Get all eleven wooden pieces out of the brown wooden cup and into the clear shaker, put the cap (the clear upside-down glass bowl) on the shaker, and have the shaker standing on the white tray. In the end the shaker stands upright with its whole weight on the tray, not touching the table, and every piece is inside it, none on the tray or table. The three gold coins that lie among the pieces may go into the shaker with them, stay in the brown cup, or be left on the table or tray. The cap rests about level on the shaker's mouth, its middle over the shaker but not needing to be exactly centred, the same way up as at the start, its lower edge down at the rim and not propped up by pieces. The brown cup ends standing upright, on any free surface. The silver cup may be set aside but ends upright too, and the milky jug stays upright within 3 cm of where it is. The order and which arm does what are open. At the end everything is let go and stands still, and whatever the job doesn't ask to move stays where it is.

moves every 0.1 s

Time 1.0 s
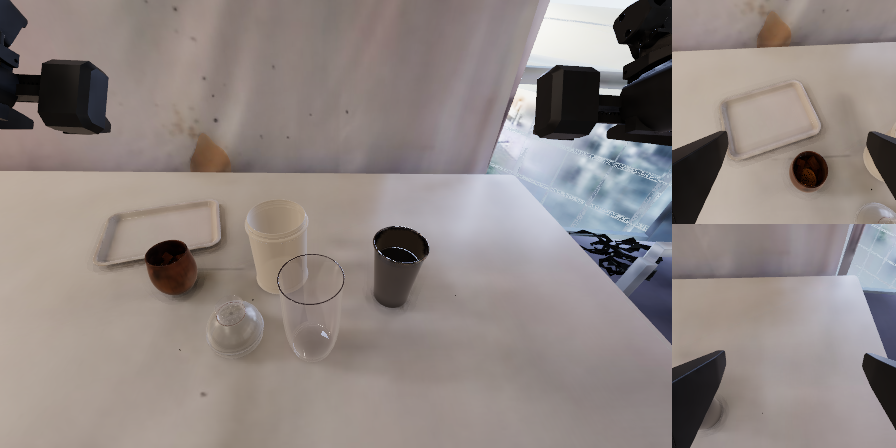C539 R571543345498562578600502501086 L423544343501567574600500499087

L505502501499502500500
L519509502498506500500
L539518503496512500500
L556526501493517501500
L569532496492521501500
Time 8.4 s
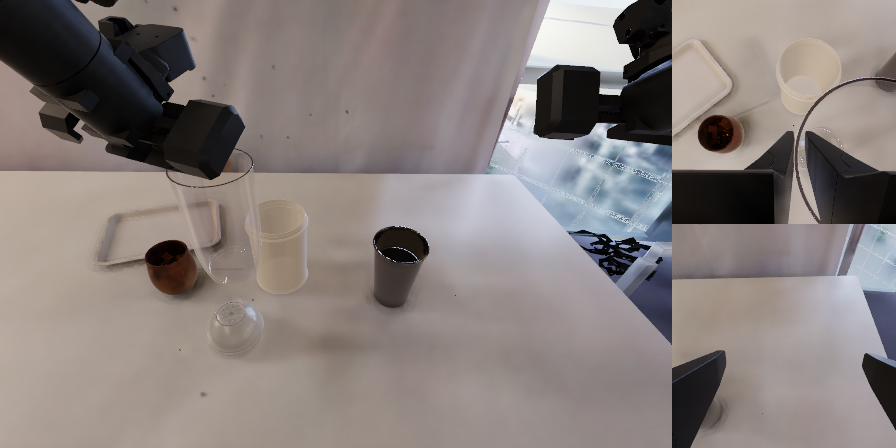C539 R571543345498562578600502501086 L461551332518585549593501464005

L494494505501498499496
L494495506501498500496
L492495507500498500496
L489493509501497500496
L489494509501497500496
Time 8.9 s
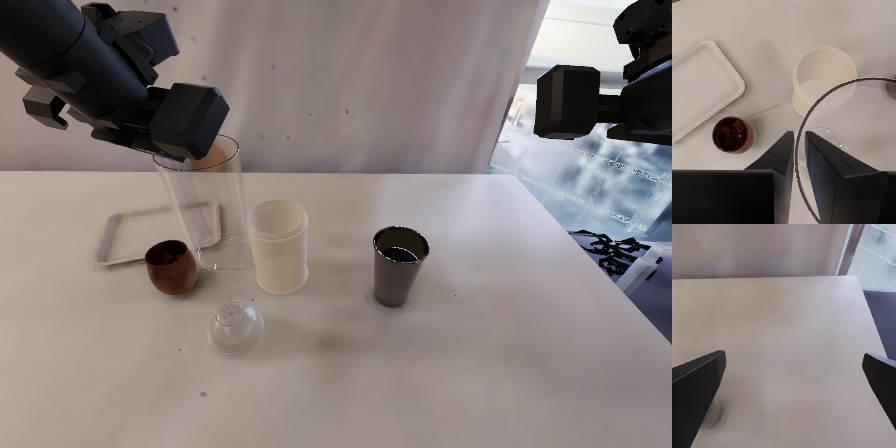C539 R571543345498562578600502501086 L456549336516585550595501468005

L489493509501497500496
L489494509500497499496
L489494508500497499496
L493496505
L493496506501498500496
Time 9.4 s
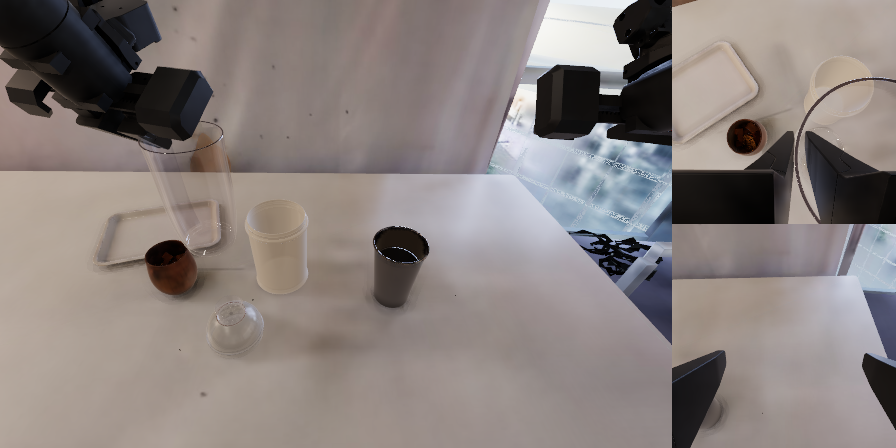C539 R571543345498562578600502501086 L451547339514585550596500472005

L491496508
L488495509500497500496
L489495509500497500496
L489495508501497500496
L491496507
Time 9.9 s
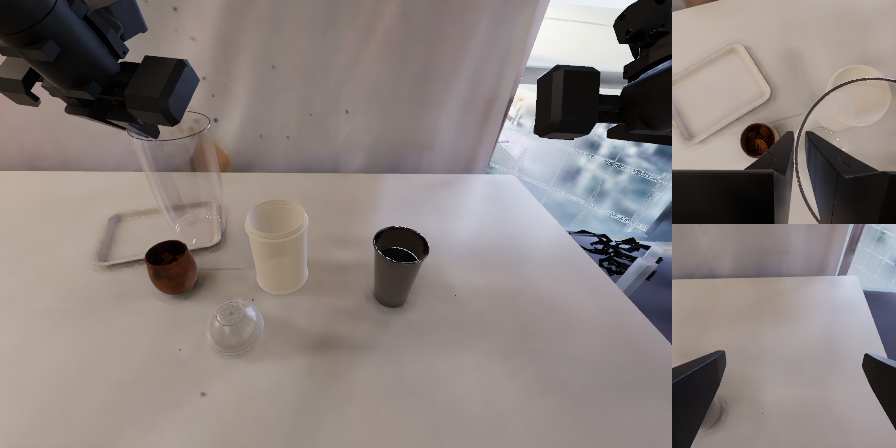C539 R571543345498562578600502501086 L446546343512585551597500477005

L492496507501498500496
L493496507
L495496504500498500496
L495497504
L495497504501498499496
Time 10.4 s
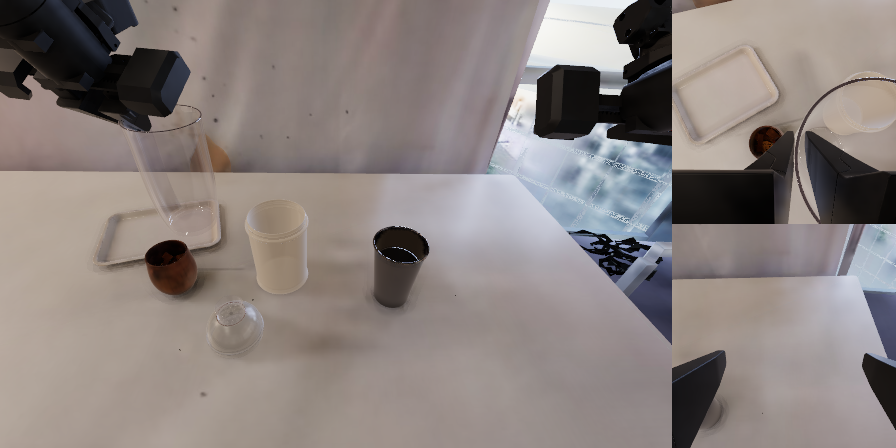C539 R571543345498562578600502501086 L443545346510585551598500480005

L495497505
L496497504
L496496504501499500496
L496497504
L496497503
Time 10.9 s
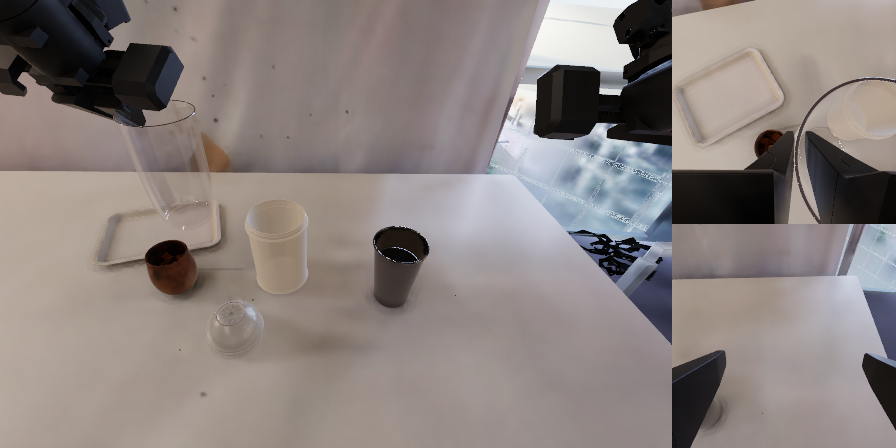C539 R571543345498562578600502501086 L441544348510585552598500482005

L497498503
L497497503500499500496
L497498503
L496497503501499500496
L496498503
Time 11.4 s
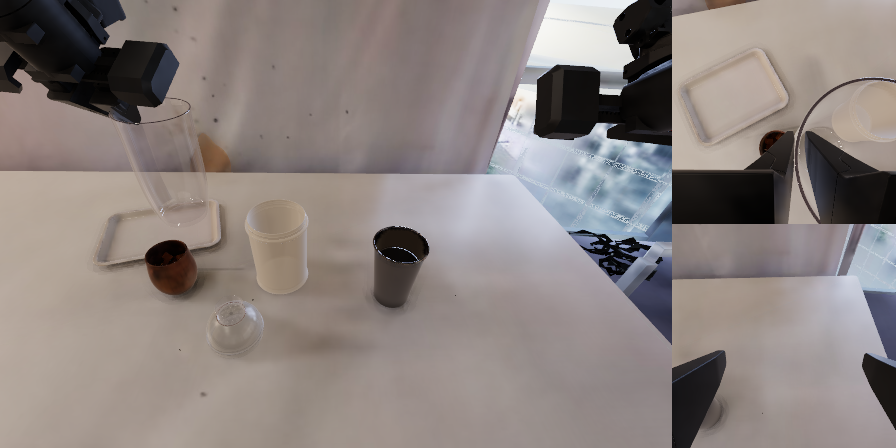C539 R571543345498562578600502501086 L438544349509585551599500483005

L497497503500499500496
L496497503
L496497503501499500496
L497498502
L499498501
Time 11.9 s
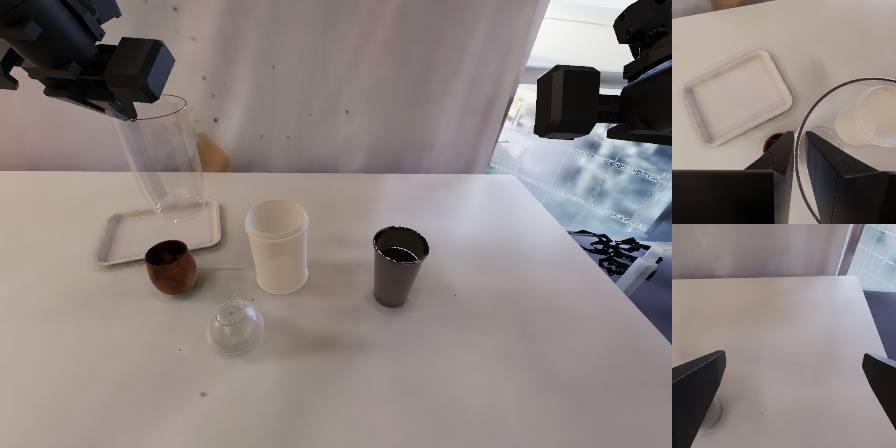C539 R571543345498562578600502501086 L437544350508585552599500484005

hold
hold
L500498500
L500498500
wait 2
L497503507500498500496
L487516524500495500496
L472534543499491500496
L457551556499487500496
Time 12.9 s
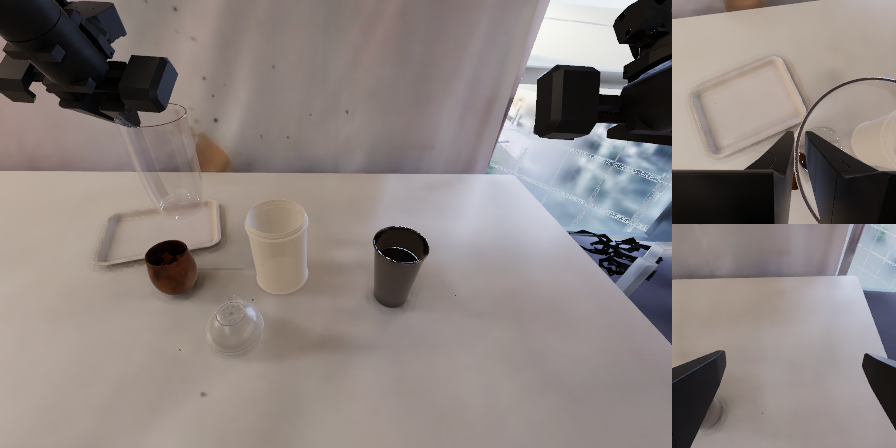C539 R571543345498562578600502501086 L429552362504585552600500493005

L445562558499486500496
L437567552499485500496
L438566540499486500496
L448555527499489500496
L467535514500493500496
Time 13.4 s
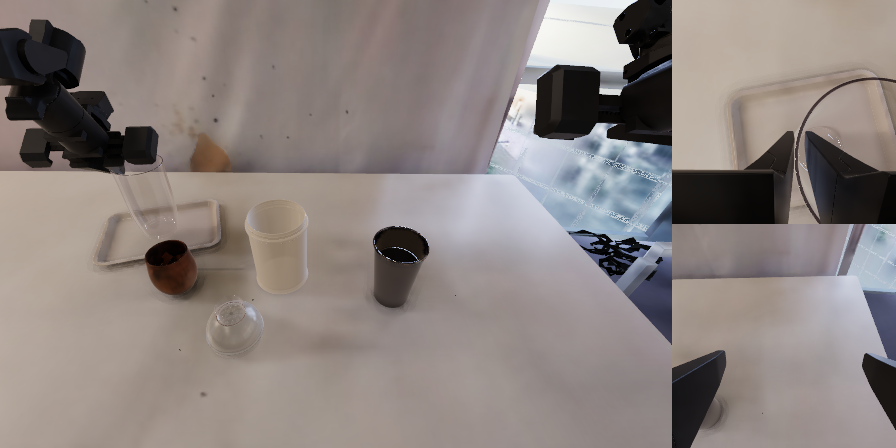C539 R571543345498562578600502501086 L401583382492586550599500515005

L487514505
L498503501
hold
hold
hold
L500502499
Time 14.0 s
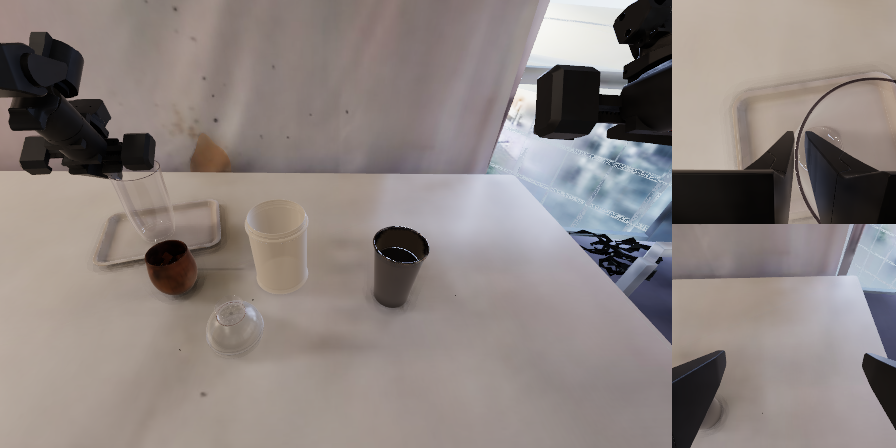C539 R571543345498562578600502501086 L400585382491586550599501517005

L500504499
L500504500
L500503500
L500504500
L500505500
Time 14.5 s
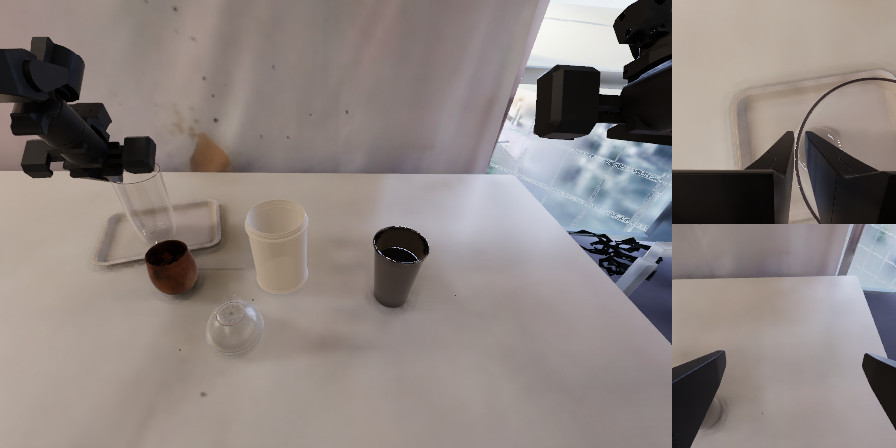C539 R571543345498562578600502501086 L399587382491586551599500517005

L500505500
L500500500
L500500500
hold
hold
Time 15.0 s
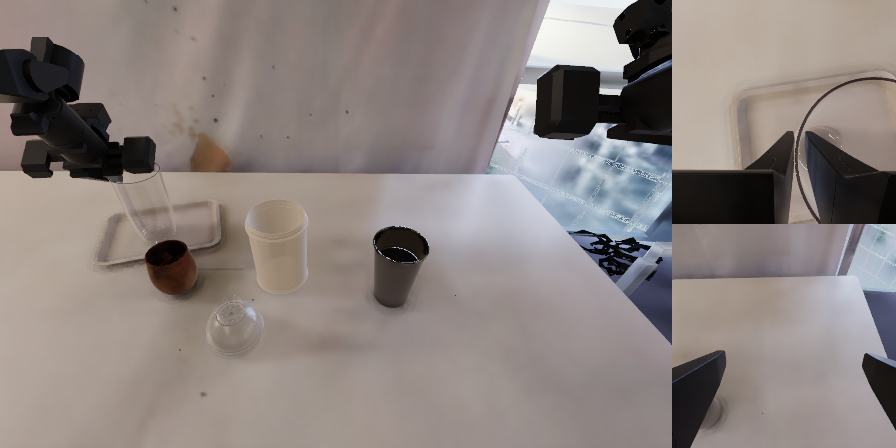C539 R571543345498562578600502501086 L399587382491586551599500517005

L501501500501500500518
L500501500501500500518
L500501500500500500515
hold
hold
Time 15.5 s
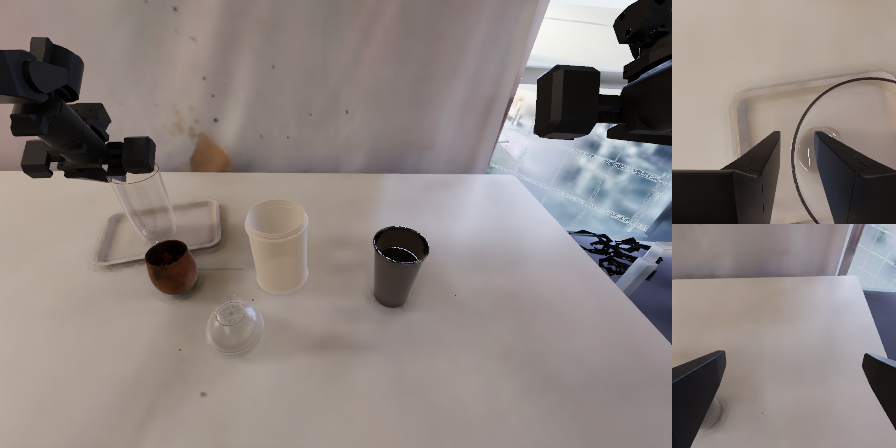C539 R571543345498562578600502501086 L399587382491585551599500517021

hold
hold
L501491494502500500540
L502482489505500501540
L502475485510500502540
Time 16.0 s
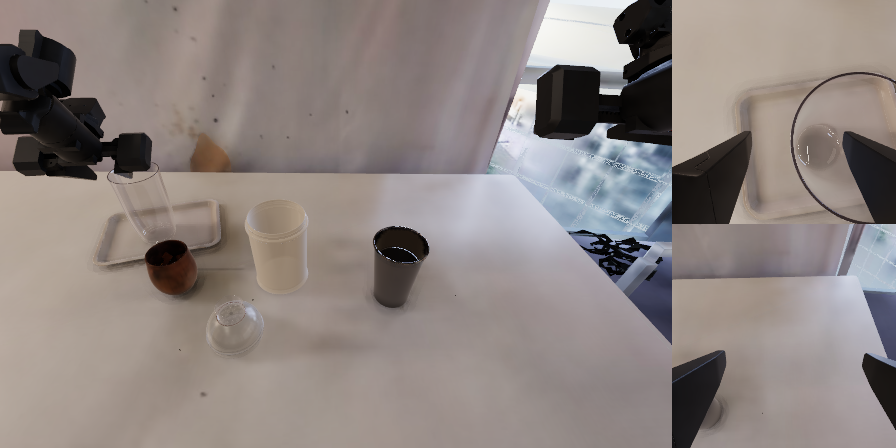C539 R571543345498562578600502501086 L400582380490583555599500517064

L503473484514500502529
L503473484515500502516
L503473484515500503500
L502484490509500502500
L501494497503500501500
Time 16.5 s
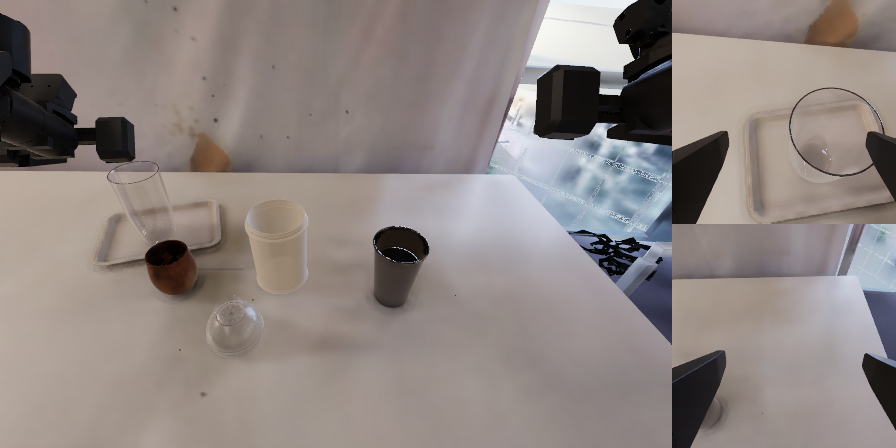C539 R571543345498562578600502501086 L401571374487569571599500517086

hold
hold
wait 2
L502501500
L507505498501502500500
L514511495502504500500
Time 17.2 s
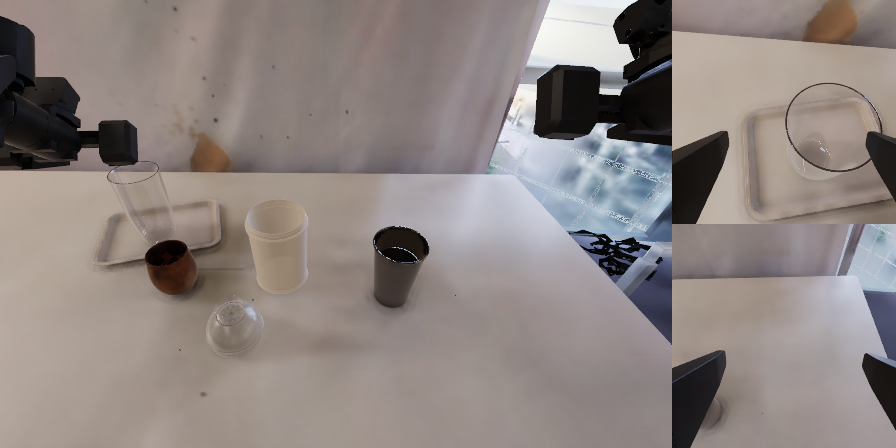C539 R571543345498562578600502501086 L402572373488569571599500516086

L522515491503505500500
L527519487504506500500
L530521484505507500500
L532524479505508500500
L533525475505508500500
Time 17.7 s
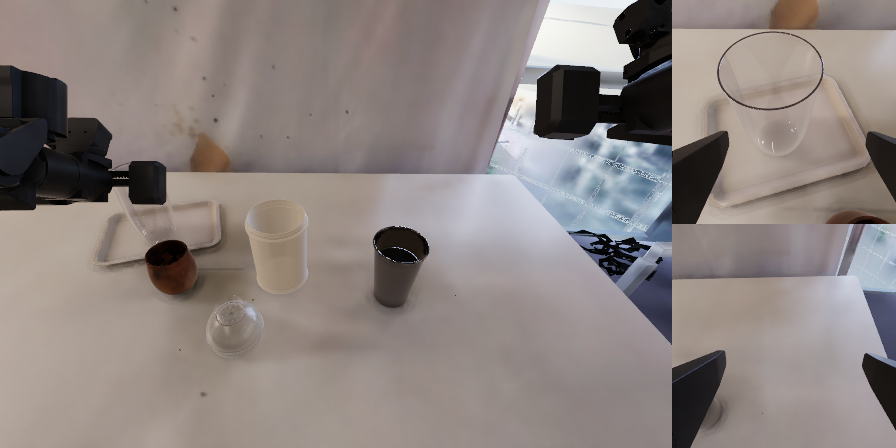C539 R571543345498562578600502501086 L417583365496564577600500505086

L532525472505508500500
L529523470506508500500
L525522470505507500500
L522520471504507500500
L517516474504506500500
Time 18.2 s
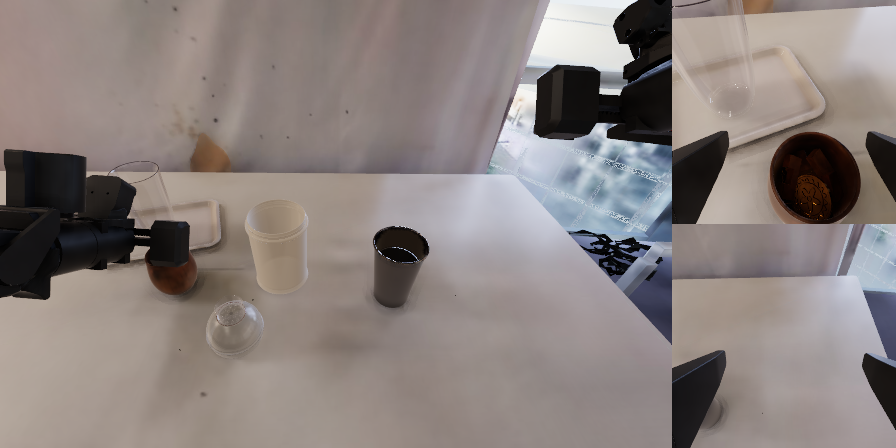C539 R571543345498562578600502501086 L430593350507557582600500492086

L512512479503504500500
L507506488
L503502495
hold
hold
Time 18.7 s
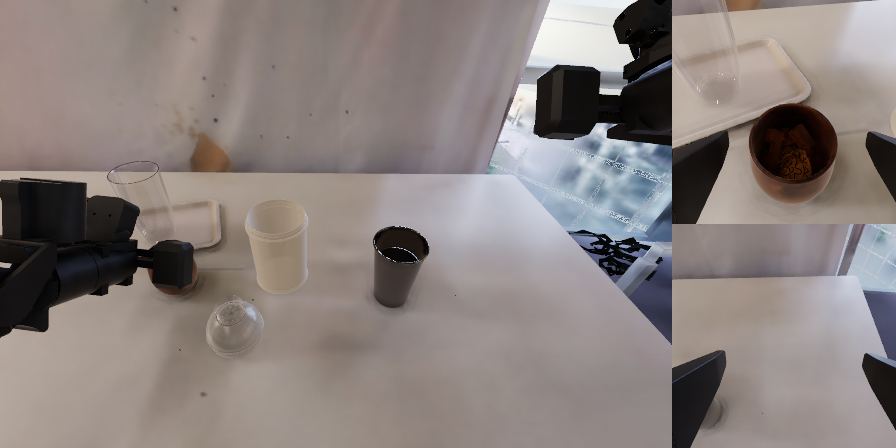C539 R571543345498562578600502501086 L432595346509555583599500489086

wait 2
L500505502
L500510503
L499510504
L499510504
L500509503
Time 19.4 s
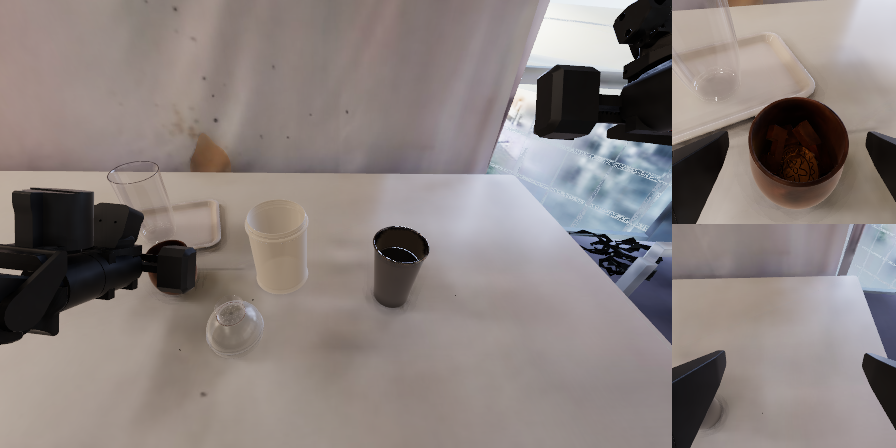C539 R571543345498562578600502501086 L432599347508555583599500490086

L500509503
L500508502
L500507502
L501506502
L501506502
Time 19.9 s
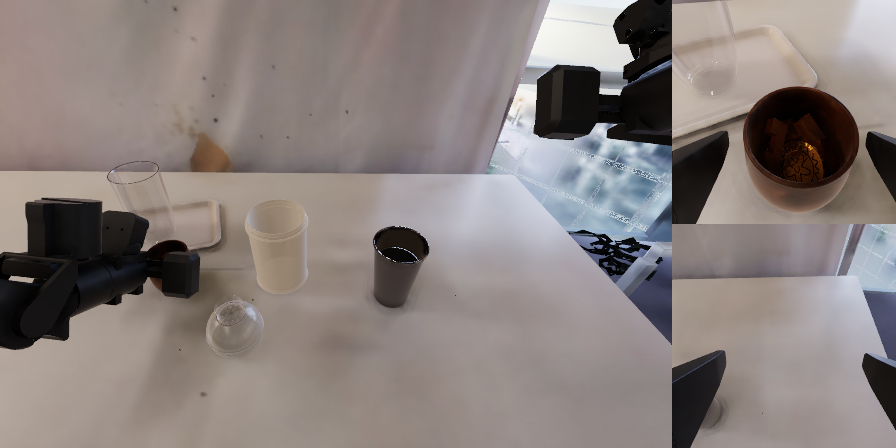C539 R571543345498562578600502501086 L432603348508555583599500490086

L501505502
L500505501
L500505501
L500504501
L500503501
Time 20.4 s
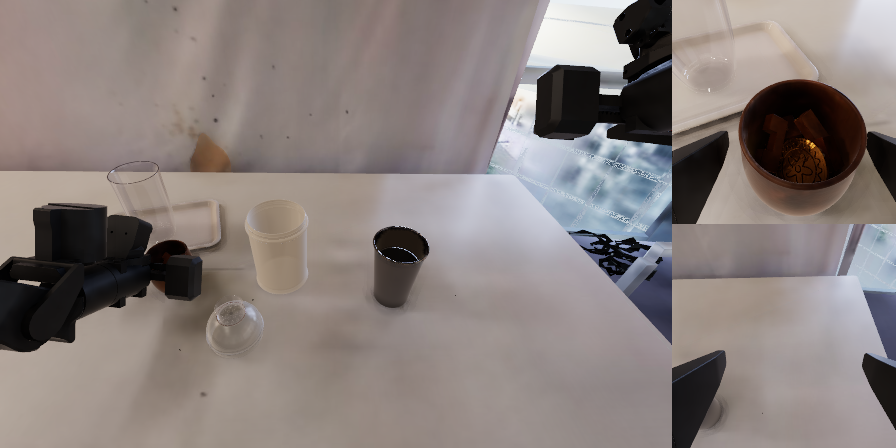C539 R571543345498562578600502501086 L432605349508555583599500490086

L500504501
L501504502
L501504502
L501504501
L501504502
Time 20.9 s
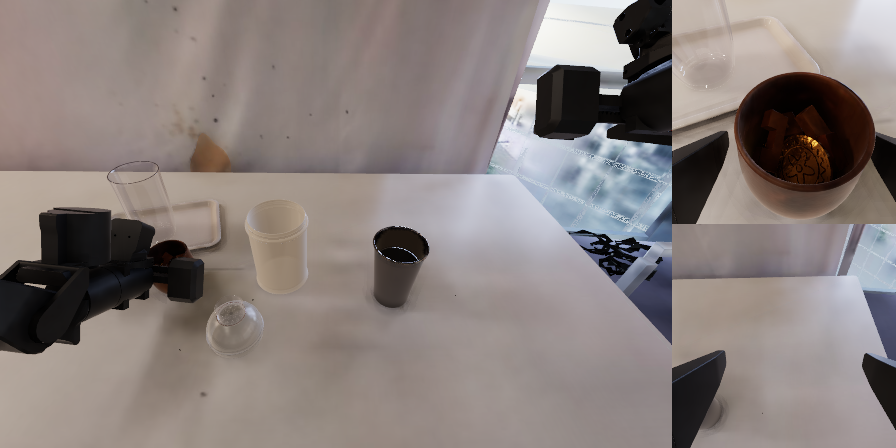C539 R571543345498562578600502501086 L432607349508555583599500490086

L500505501
L500504501
L500502501500500500479
L500501500500500500479
L500500500500500500491
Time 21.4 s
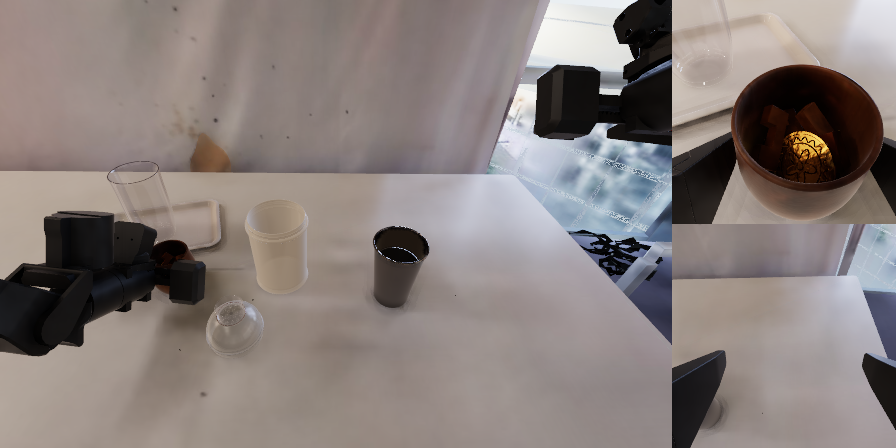C539 R571543345498562578600502501086 L432609350508555583599500490072

L500500500500500500493
L501501500500500500493
L500500500500500500493
hold
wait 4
L497488502
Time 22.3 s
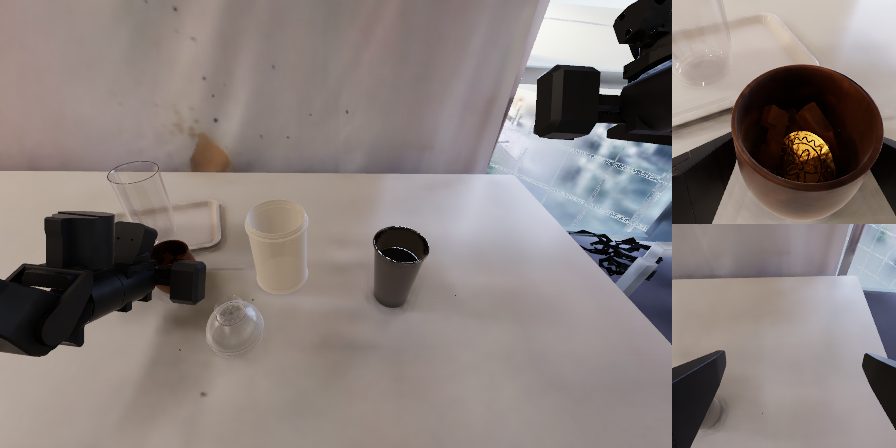C539 R571543345498562578600502501086 L432608350508555583599500490072

L494478501
L485465503501501502490
L479459505501502505490
L474456508500504511504
L472456509500505514500
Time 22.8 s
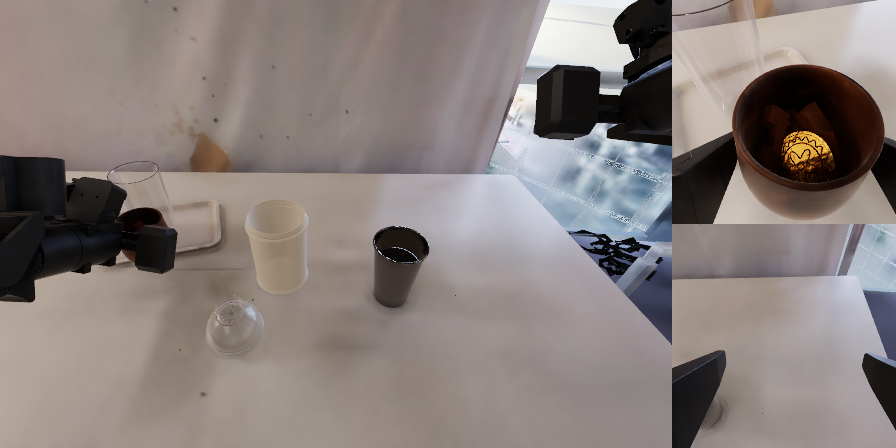C539 R571543345498562578600502501086 L423591352506556582599509486071

L469457511501505516500
L469458513501505516500
L469459516501505516500
L469459518500505516500
L469462521500505516500
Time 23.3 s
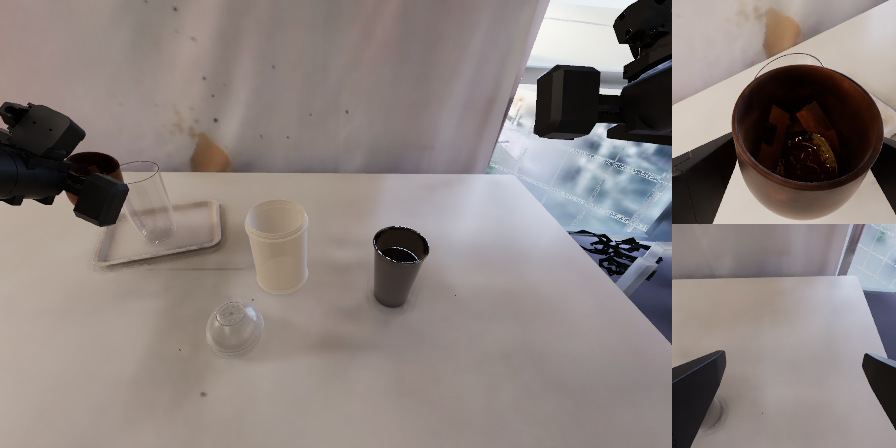C539 R571543345498562578600502501086 L407571360499557582591535477071

L469462523500505515500
L470464525501505515500
L471465527501505516500
L476470526500504514500
L481475524500504512500
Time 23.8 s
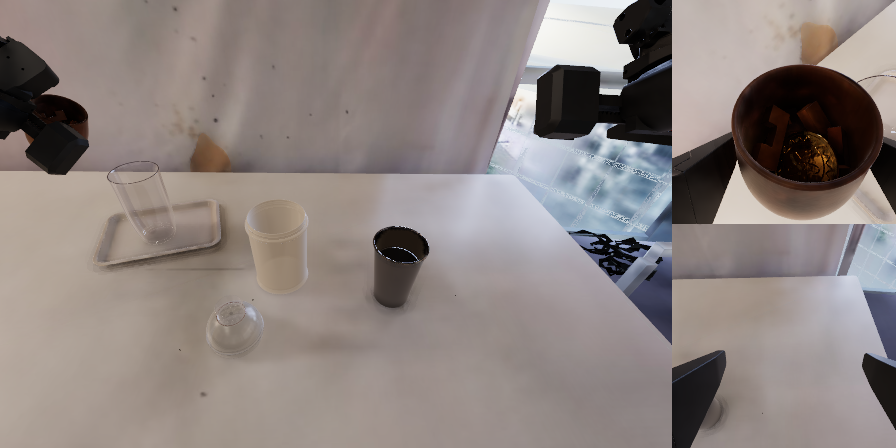C539 R571543345498562578600502501086 L394555373493556583577556469071

L489487514500502506500
L496496505
hold
hold
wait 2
L500503504500503505500
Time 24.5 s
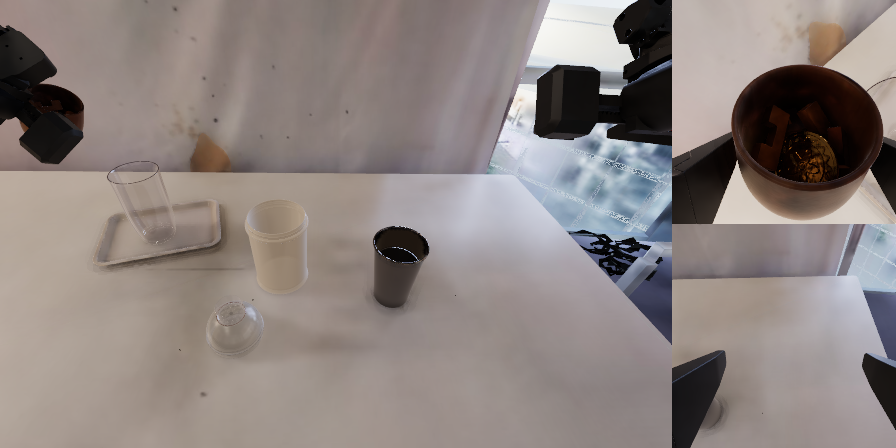C539 R571543345498562578600502501086 L392554376492556583574559468071

L501508508499506510500
L501509509498506511500
L501510509498506511500
L501509510498507512500
L500509510498507511500
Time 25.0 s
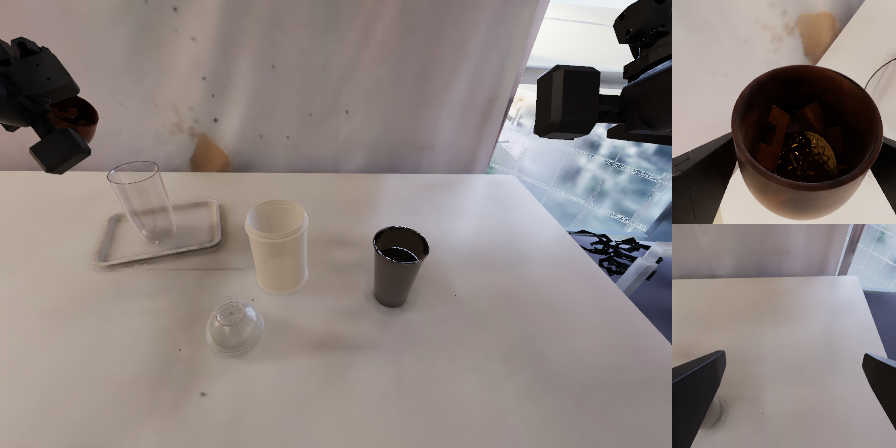C539 R571543345498562578600502501086 L392558380492557582557570457071

L502509510498507511500
L501509510499506511500
L501508509499506510500
L502509509499507511500
L502510511499507512500
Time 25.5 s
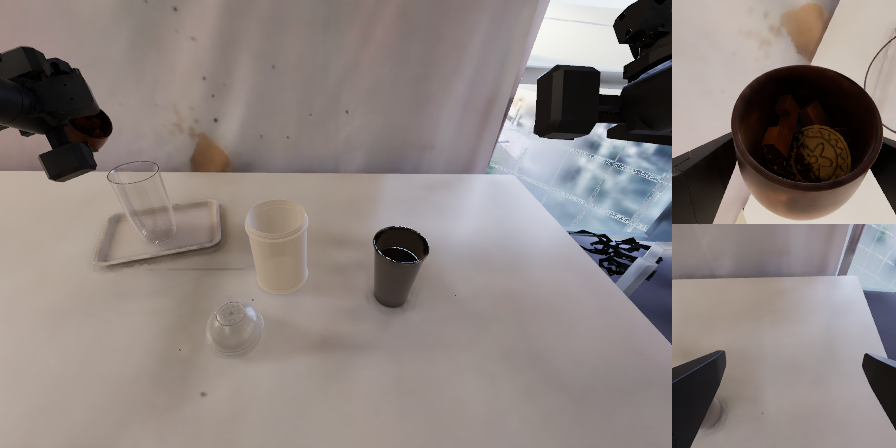C539 R571543345498562578600502501086 L394563385492557582538577450071

L502509510499506511500
L503510508498507512500
L503511507498509514500
L502509505499506510500
L502510502499507511500
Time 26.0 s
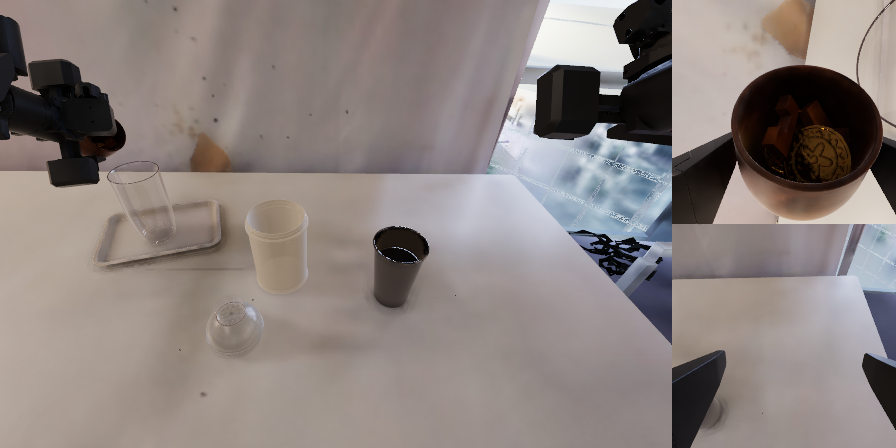C539 R571543345498562578600502501086 L395568388492557582515582444071

L504512502499508512500
L502509501500506510500
L502507501500506511500
L503504502500508514500
L505502502500510517500
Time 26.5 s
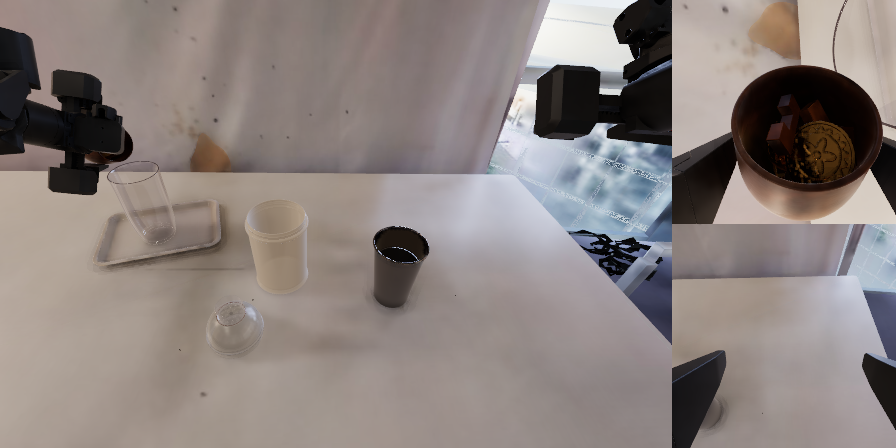C539 R571543345498562578600502501086 L397571389492556583489582444071

L505503502501509517500
L506503501501509516500
L506501501501509517500
L506499501502509517500
L505499501503509517500
